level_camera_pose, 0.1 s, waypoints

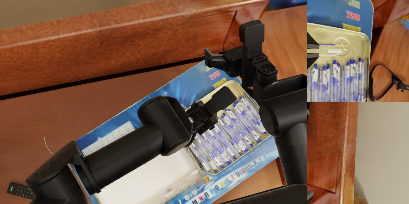R 193 747 342, -29 59 75, 94 1 35, 107. L 178 886 175, 45 83 34, 60 0 -80, 8. Camera 934, 0 97 23, 100 0 0
R548687335471559575594501535107 L545722294545583534560500420008

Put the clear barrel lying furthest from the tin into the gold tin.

L545724293545583533559500420000
